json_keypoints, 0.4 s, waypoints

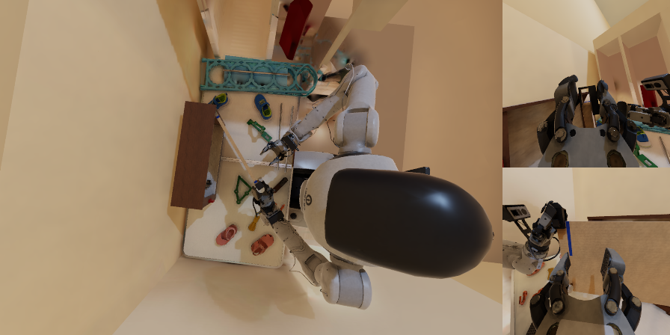R 265 -140 274, 66 68 31, 71 -70 0, 60. L 278 -11 357, 31 -58 75, -77 -62 -15, 33. Camera 323 -55 1189, 1 -4 -100, -99 -12 0
{"right": {"points": [185.4, -222.0, 236.7, 236.7, -112.6, 274.0, 293.5, -168.3, 274.3]}, "left": {"points": [239.8, 58.9, 267.4, 257.1, -27.3, 353.3, 298.1, 5.5, 361.5]}}

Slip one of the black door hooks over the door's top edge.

{"right": {"points": [185.4, -221.8, 236.9, 236.8, -112.2, 273.8, 293.9, -168.3, 274.1]}, "left": {"points": [240.0, 57.1, 267.6, 265.4, -22.6, 355.0, 290.2, -3.1, 359.8]}}
